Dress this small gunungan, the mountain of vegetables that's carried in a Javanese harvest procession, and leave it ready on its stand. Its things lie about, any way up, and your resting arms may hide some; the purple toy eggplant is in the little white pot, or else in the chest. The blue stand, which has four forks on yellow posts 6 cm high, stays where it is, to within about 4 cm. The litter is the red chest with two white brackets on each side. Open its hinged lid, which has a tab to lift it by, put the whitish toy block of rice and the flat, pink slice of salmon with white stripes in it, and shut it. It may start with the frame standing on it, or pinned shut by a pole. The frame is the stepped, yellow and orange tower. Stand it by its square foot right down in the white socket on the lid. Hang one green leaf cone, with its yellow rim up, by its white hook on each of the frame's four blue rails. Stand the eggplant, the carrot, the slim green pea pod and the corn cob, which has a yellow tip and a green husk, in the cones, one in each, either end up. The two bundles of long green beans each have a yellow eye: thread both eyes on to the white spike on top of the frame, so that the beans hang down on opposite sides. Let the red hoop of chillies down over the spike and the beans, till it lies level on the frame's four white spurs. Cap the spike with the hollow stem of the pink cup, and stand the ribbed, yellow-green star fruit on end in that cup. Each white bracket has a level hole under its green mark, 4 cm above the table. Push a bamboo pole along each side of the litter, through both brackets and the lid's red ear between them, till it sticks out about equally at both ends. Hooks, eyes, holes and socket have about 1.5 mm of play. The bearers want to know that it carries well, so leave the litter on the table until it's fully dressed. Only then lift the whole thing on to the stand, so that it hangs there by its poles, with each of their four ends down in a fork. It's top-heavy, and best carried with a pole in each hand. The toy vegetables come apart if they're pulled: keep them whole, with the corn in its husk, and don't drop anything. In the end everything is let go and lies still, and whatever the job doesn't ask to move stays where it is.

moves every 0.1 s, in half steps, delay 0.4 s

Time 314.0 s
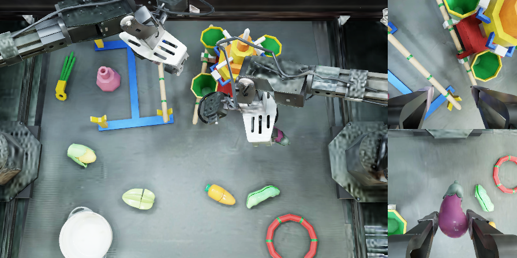C575 R546691298527593475490477403035 L487687332530595502417525550049

R505466522491502525490 L458498427487480516500
R504480515494502516490 L470502445490488513500
R503482518494500518490 L475508447493486514500
R506478524492500521490 L474510439493480514500
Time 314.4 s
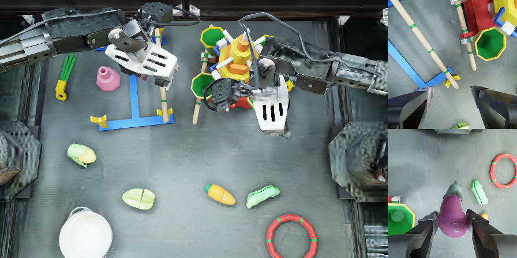C575 R546685301516595472494473404035 L482686324525597498412524541049

R505472533491502525490 L471508423492478517500
R506474539492502527490 L477516416491478515500
R507476541494502527490 L484528418491478515500
R506478543495504528490 L489534418491478515500
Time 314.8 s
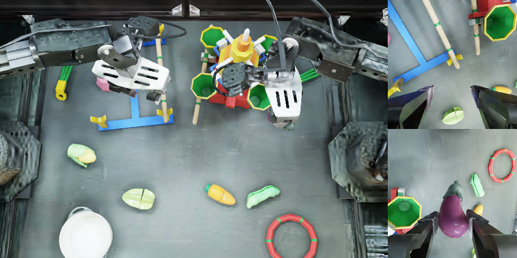C575 R547679304504595470499470405035 L476684313520598496406520529049

R504490529494502518490 L493530444495484513500
R504494535497504519490 L499536446494484511500
R507494543497502523490 L499546442492480512500
R512492558497506528490 L500558428490478513500
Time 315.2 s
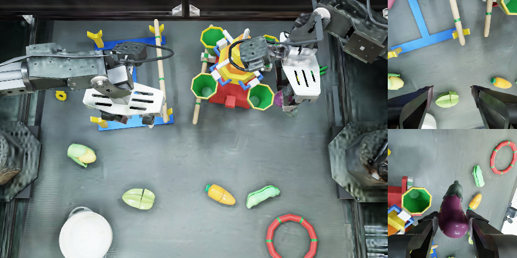C575 R549672312485593467505468405035 L473685297513599493402514511049

R508498544496506517490 L500550444494486511500
R510504548498504520490 L504556448494482511500
R514508557500502526490 L507564445491474515500
R519506566500506526490 L505566441491476515500
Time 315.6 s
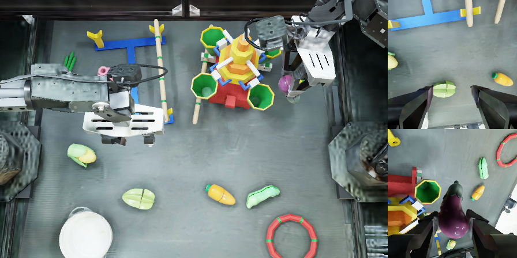C575 R551669319472591468509469405035 L473689287512599490401511498049

R520512572502506530490 L512568441491472515500
R518518573503504533490 L519570444492468512500
R515522561501504528490 L515560459494474511500
R508530560500502530490 L524560464494472511500
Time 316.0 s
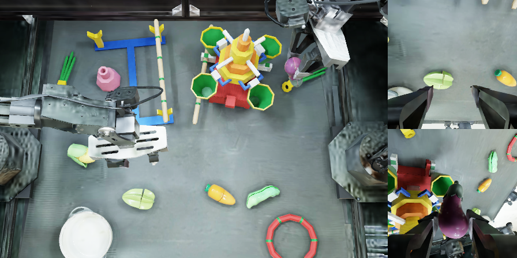C575 R554668329459587471511473404035 L474695278510599487402508484049

R502536565502500536490 L536560467494464511500
R489544570505500541490 L556556469494458507500
R480548570506500543490 L571548474495456504500
R463554561503498542490 L579542486494458502500
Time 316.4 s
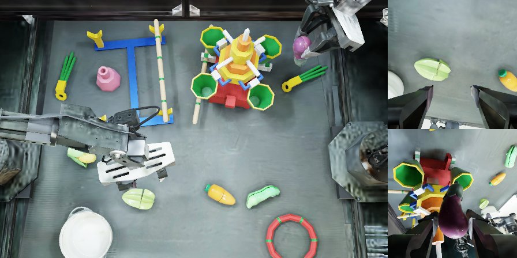C575 R557669339444579475517482403035 L478703270509598485406503466049

R456556560502500540490 L582538493496460502500
R465544541497502529490 L562530497496472502500
R483530522494504516490 L561528504498474501500
R495518509492504508490 L563526510498472501500
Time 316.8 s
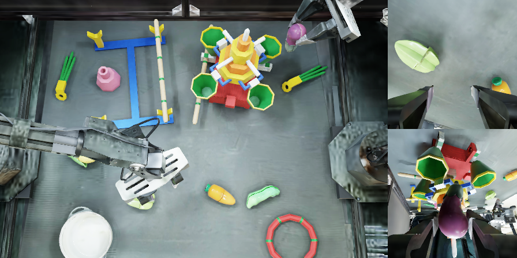C575 R554675351427565478524494403035 L489710266512598484419500441049

R500516504493504503490 L563524510497472499500
R502514504494504502490 L541522509498484501500
R502514504494504501490 L536520513500486500500
R500512504494504501490 L534520518498484501500
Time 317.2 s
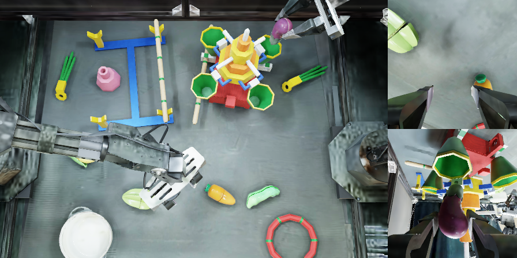C575 R550679356420556478526499403035 L500712266516598485431500428049

R502512504494502502490 L536518517498484501500
R502512504494502501490 L530520515498486501500
R502512504494502501490 L525518513501488502500
R502514504494504501490 L521516513501488502500
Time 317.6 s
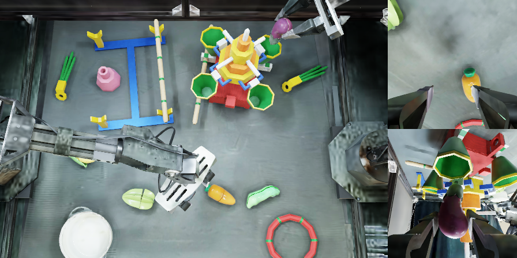C575 R550680356420556478526499403035 L507713266519597486438500422049

R500512504494504502490 L516516513499490503500
R500512504494502502490 L514518513499492503500
R502512504494502501490 L516516513499492503500
R501512502494502501490 L515518511499492503500
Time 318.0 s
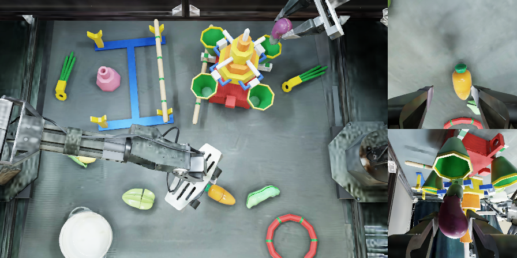C575 R550680356420556478526499403035 L511714268521597487443501418049

R502512504494504501490 L513516510499492503500
R502512504494502502490 L507518510499494503500
R500510504494502502490 L505516511
R502512504494504502490 L504516509
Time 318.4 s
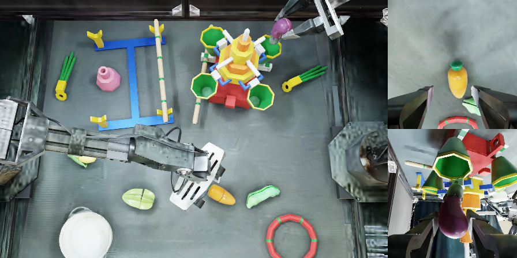C575 R550680356420556478526499403035 L513714268522597487445501416049

R500512504494504502490 L502516510
R500512504494504502490 L501516508
R502512504494504501490 L501516508
R502512504494502501490 L501516508
R502512504494502501490 L501516508
R502512504494504501490 L501516508
R502512504494504502490 L503510507
R502512504494502502490 L502508506
R500512504494502502490 L502508506
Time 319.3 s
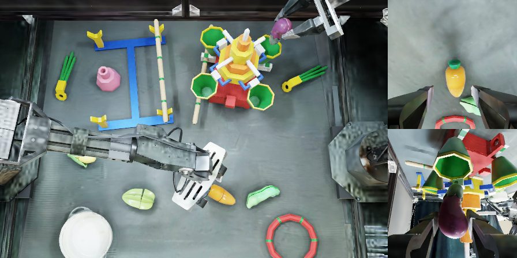C575 R550680356420556478526499403035 L514715268522597487447501415049

R502510504494502501490 L502510506
R500512504494504501490 L502510506
R499512503494504502490 L502510506
R500510504494504502490 L502508506
R501510502494502501490 L502508506
R501512502494502501490 L502508506
R502510504494502501490 L502508506
R502510504494502501490 L502508506
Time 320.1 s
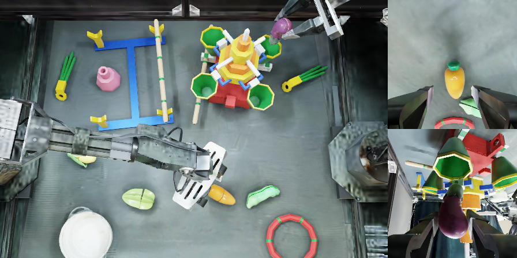C575 R550680356420556478526499403035 L514715269522597487447501415049

R500510504494504502490 L502508506
R500510504494504502490 L502506506
R500510504494504502490 L501504502
R500512504494502501490
R502512504494504501490
R502510504494504501490
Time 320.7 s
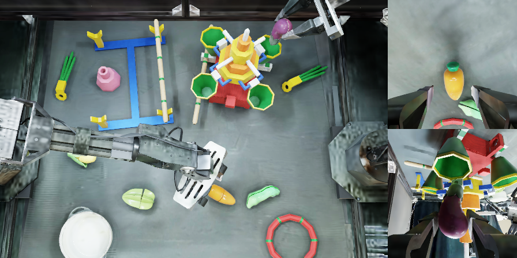C575 R550680356420556478526499403035 L514716269522597487448500415049

R500516504495504498490
R500520504496504495490
R497532503496504491490
R494542502498504490490
R493550499497502493490
R492554497493502494490
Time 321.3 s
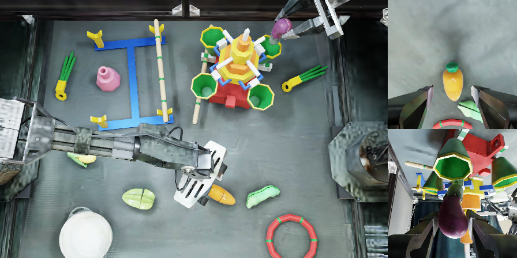C575 R550681356420557479525499403035 L514716269521597487448500415049

R493552494494502496490
R493540494
R495536493493502499490
R495534493494502501490
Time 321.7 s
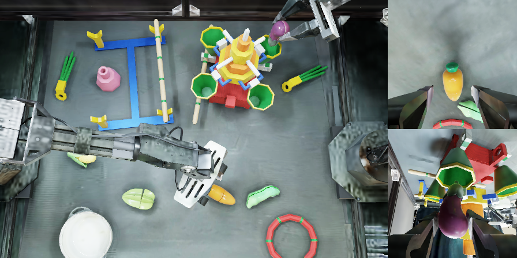C575 R549686357423561481524499403035 L514716269521597487448500415049

R496532495494502501490
R495530493494500501490
R495528493494500501490
R495526493494502501490
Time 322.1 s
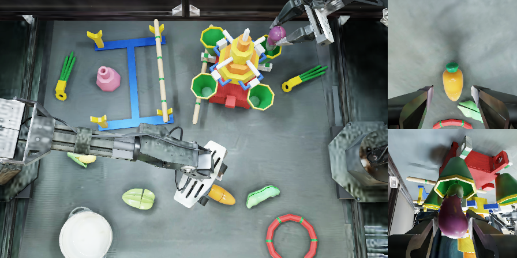C575 R549690356424562481524499403035 L514716269521597487448500415049

R494524496494502501490
R496526495494502501490
R496524495492502501490
R496518495494502501490
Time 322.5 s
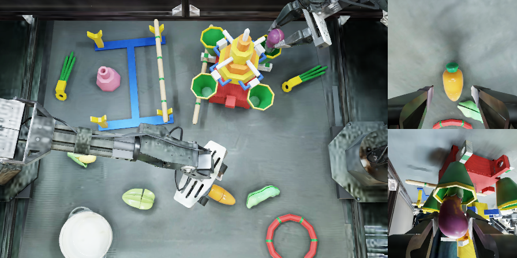C575 R549692356424562481524499403035 L514716269521597487448500415049

R498516494494502501490
R498516494494500501490
R498514494494500501490
R498514494494500501490
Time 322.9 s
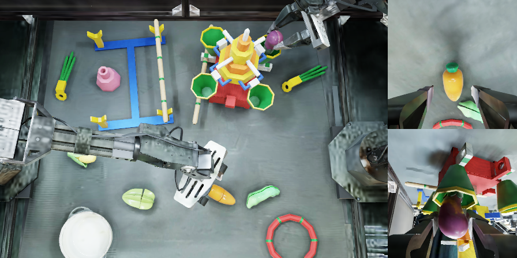C575 R548694356424562481523499403035 L514716269521597487448500415049

R498514494
R498514494
R498514494494502501490
R498514494494502501490
R498514494
R498512496
R498512496
R498512496
R498510496
R498512496
R498510496
R498510496
R498510496
R498510496
R498510496
R499508498
R500506500
hold
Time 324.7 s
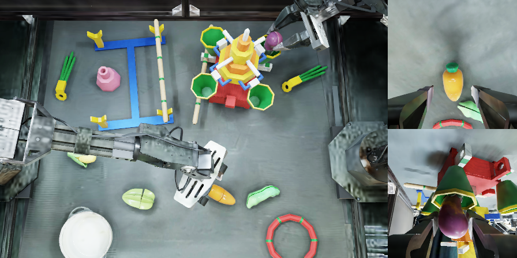C575 R548694356424562480523498403035 L514716269521597487448500415049

hold
hold
hold
hold
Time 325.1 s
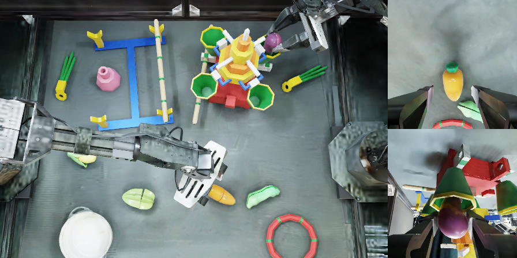C575 R548696355424562480523496403035 L514716269521597487448500415049

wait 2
R500500500500500500514 L503506501
R500498500500500500510 L504514498
R500498500500500500508 L507526495
L510538493
R503496501 L510542493
R507494501 L511542491
R515488504 L509532492
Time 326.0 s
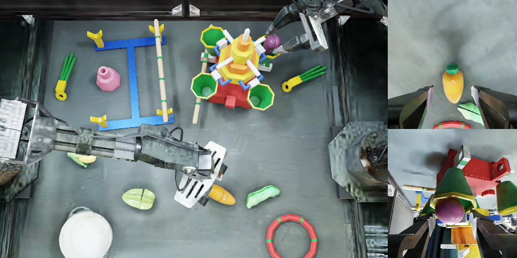C575 R548696355424562480523496403044 L514719269521597487448500414049

R523480508 L508522492
R522480510 L504508494
R521476513 L502502495
R519476514 L501498493
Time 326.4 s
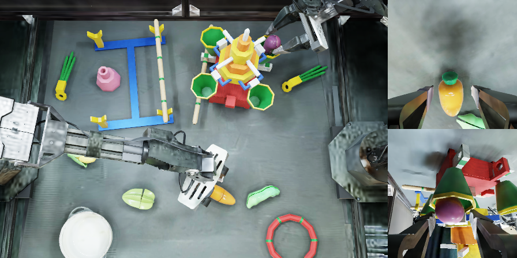C575 R548696355424561478524495403044 L516726269521597487449499414049

R519476514 L500498496
R518478512 L500498496
R515478511 L500498496
R511482511 L500498496
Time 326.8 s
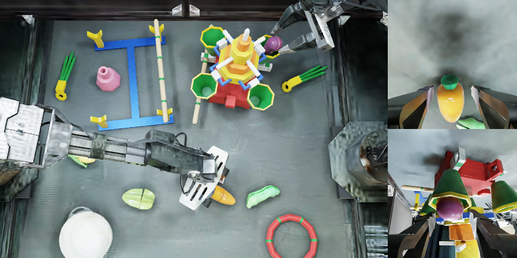C575 R551694355424561478524495403044 L516727269521597487449500414049

R509484511 L500498496
R511482511 L500498496
R514480512
R512480512
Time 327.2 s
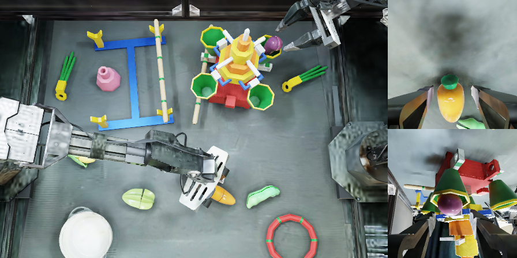C575 R554692356424561478524495403044 L516727269521597487449500414049

R509484511
R504488509
R504488509
R504488509
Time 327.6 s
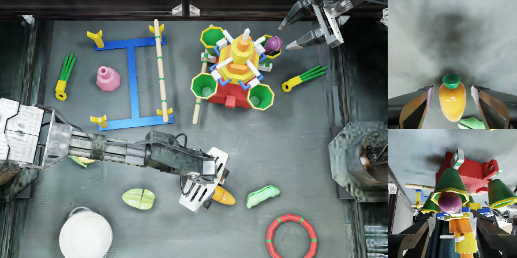C575 R555691356424561478524495403044 L516727268521597487449500414049

R504488509
R504488509
R504488509
R502492506
R503496503
R501498502
hold
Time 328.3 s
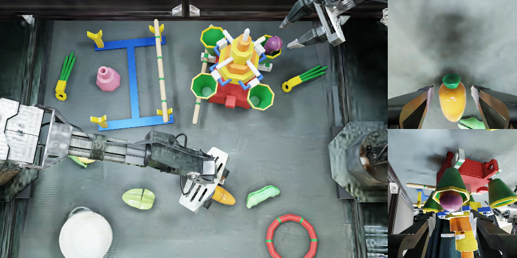C575 R556690357424561479524496403044 L516727268521597487449500414049

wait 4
L500502500500500500460
L500502500500500500460
L500502500500500500464
L500500500500500500468
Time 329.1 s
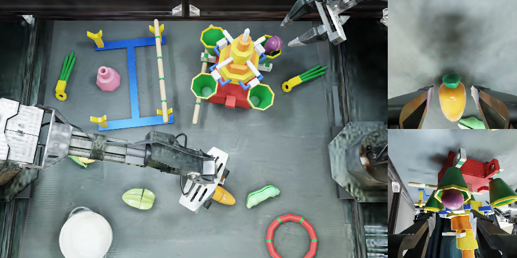C575 R556690357424561479523496403044 L516727268521597487449500414049

L500500500500500500468
L500500500500500500468
hold
hold
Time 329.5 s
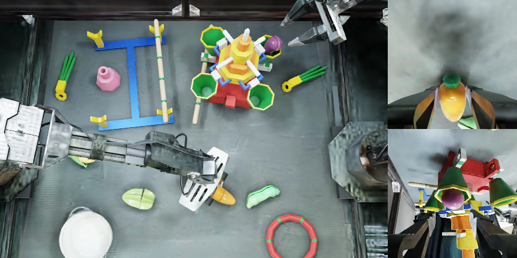C575 R556689357424561479523496403044 L516727268521597487449500414033

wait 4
L500480500
L500460500
L500442500
L503432501
L504448500
L503470501
L503484501
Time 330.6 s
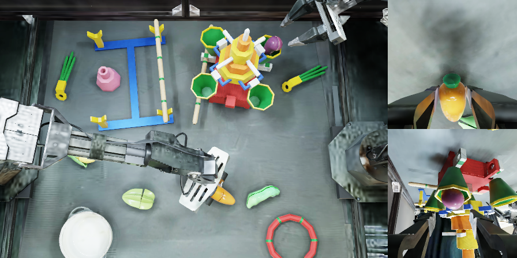C575 R556689357424561479523496403044 L516724268520597487448499415033

L503486501
L503488501
L503488501
L503488501
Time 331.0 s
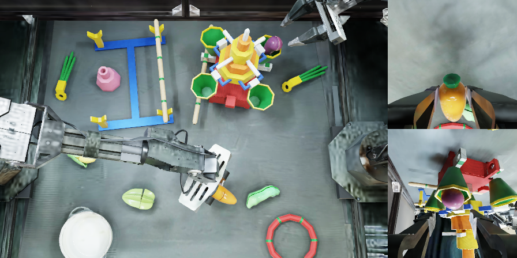C575 R556689357424561479523496403044 L516719268520597487447499415033

L503488501
L503488501
L502488499
L500492500
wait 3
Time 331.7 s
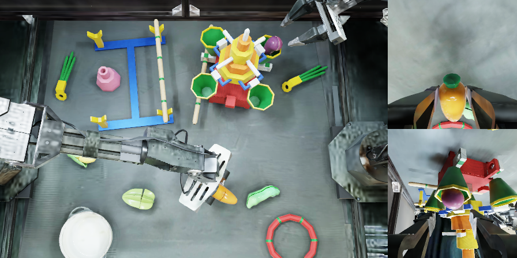C575 R556689357424561479523496403044 L517718268521597487448500415033

hold
R496482476503494497500 L491492519502510499490
R491468449503490492500 L481486537501520497490
R485460430502486488500 L473482553501524497490
R486476441501488491500 L477492549502516499490
R491480439500488489500 L477494547502516499490
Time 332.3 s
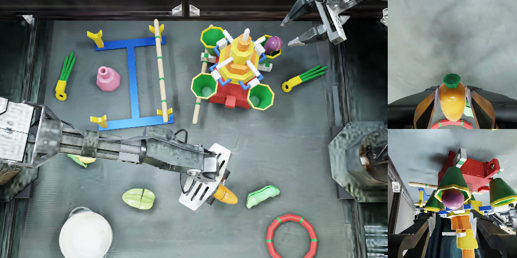C575 R556688357424562480523497403044 L517717268522597487446501416033

R496480430499488487500 L472492542501522497490
R496474419500486485500 L471486549501524497490
R495484437499488487500 L478494544502516499490
R499492437500490485500 L479494542501516497490
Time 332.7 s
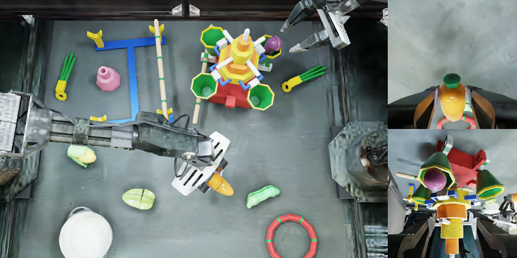C575 R554682349429566477529498404044 L514713274523596485436503423033

R502494428498490481500 L478490540502520495490
R501492417499488478500 L478484546503522492490
R500498435497488484500 L484490539502514495490
R501508436498490479500 L486488539504516494490
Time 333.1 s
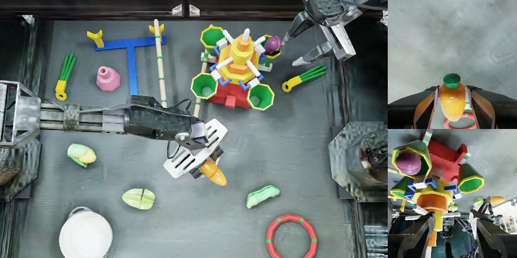C575 R554676337436572474535497406044 L511709281524596483426507433033

R502514429496490471500 L487484540505522491490
R500514419496488469500 L487480545504524489490
R498520418497486468500 L489476550506522489490
R497526421499486468500 L491472550507524486490
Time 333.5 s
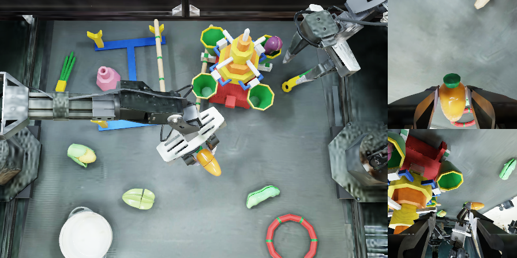C575 R554674325446579471540494408044 L509705287527594482419513443033

R495526433498486470500 L492476543508520488490
R497528432499484472500 L495476544508518488490
R498530429501484471500 L498474542510520487490
R497532423503482472500 L501472543509520485490
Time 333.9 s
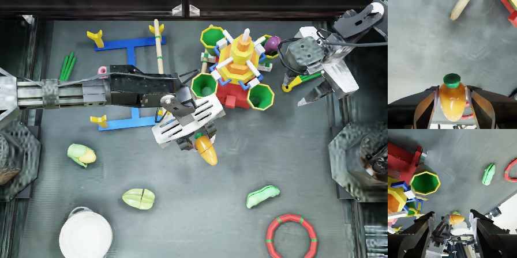C575 R553675312460586468543486411044 L508699294532593481413522456033

R501530421506480473500 L504468544511520485490
R507528421508480477500 L506464545510518483490
R511528419509480476500 L509460546512518482490
R509524444506484484500 L509470535510512487490
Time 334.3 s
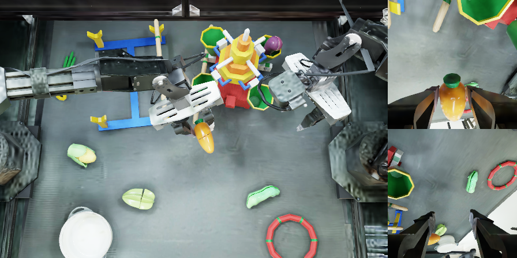C575 R553678298480592466549479415044 L508693301539590481410533471033

R515524444509484485500 L509472535510512487490
R522524440511484485500 L509470537512514486490
R526526424514478483500 L508462544513516484490
R521522443510482487500 L506470539510512487490
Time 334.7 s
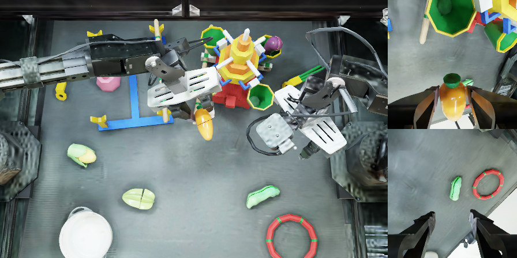C575 R554680286493594468555477419044 L509687306544588482411542482033

R512530447516486487500 L507468541511514485490
R507542445525492483500 L508460544516518482490
R505542441525488483500 L507462547516516482490
R482548458524494485500 L506460550516514482490
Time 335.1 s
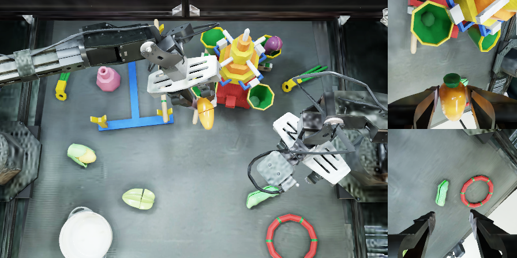C575 R557682273503597474562478425044 L510681312550585483414550494033

R457558477525504487500 L506462550516516482490
R447562483528506488500 L504460550518516481490
R447566488526506489500 L504462550518514481490
R447568492525508492500 L502466549517514484490
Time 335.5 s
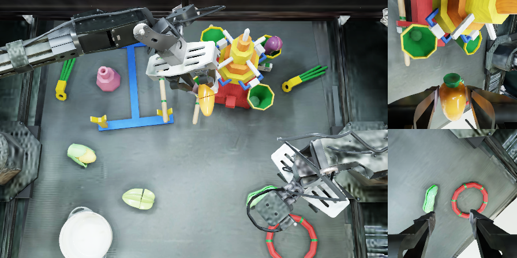C575 R559688264514598488562482424044 L511675318556581485419558508033

R445570498523510492500 L502466549519516483490
R459552500515506496500 L501476539514510487490
R464556502515504496500 L501478537512510488490
R460564504517506495500 L500476541515514485490
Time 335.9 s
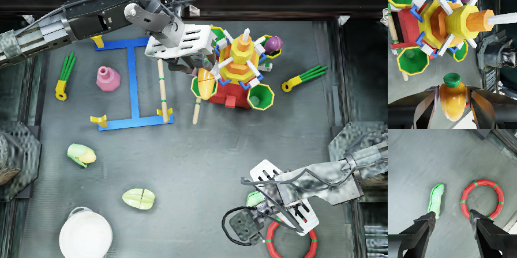C575 R550699262520598501556490418044 L511668325563577487427564523033

R457576506519506494500 L497476549517516484490
R468556503514504496500 L497482543512510488490
R483530501508500499500 L494484548518514486490
R491512499 L491482556524522481490
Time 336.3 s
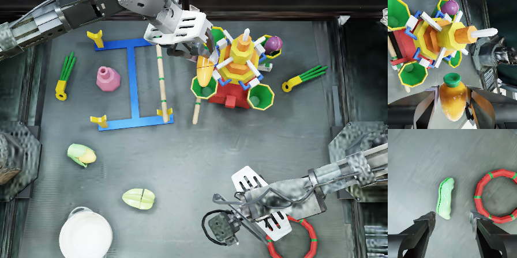C575 R543709263525596510550496414044 L511664330567573487434567535033

R496506500 L486488569527524477490
R497506499 L481496578525522478490
R497504499 L481510573525524476490
R497504499 L481528567523526477490
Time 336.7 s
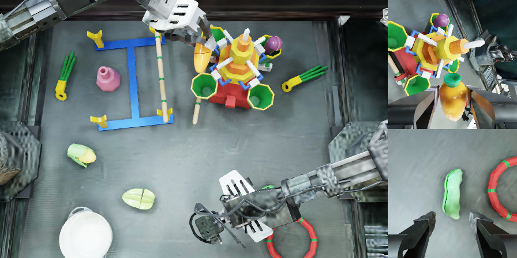C575 R540715263527595514548499412044 L509661337572568487445567550033

R497504499 L484548559519524479490
R497504499 L487558556517524480490
R497504499 L492560547517524478490
R497504499 L496562541516522476490
